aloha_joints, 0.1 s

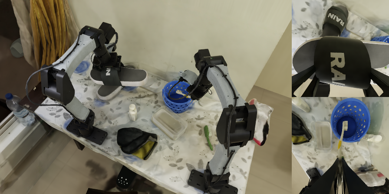R joints 33 97 94 -77 -6 -37, 274 -110 198, 8 18 -98, 94 -34 1, 8. L joints 0 75 78 -79 5 -20, 249 294 218, 23 -8 -97, 31 -94 15, 80. Camera -389 -185 1028, 55 25 -80, 42 -91 0
[-0.008, 1.311, 1.360, -1.387, 0.083, -0.351, 0.82, 0.576, 1.687, 1.635, -1.351, -0.109, -0.643, 0.09]

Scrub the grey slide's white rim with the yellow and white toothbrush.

[0.101, 1.336, 1.379, -1.362, 0.055, -0.410, 0.41, 0.595, 1.892, 1.798, -1.406, -0.038, -0.614, 0.00]
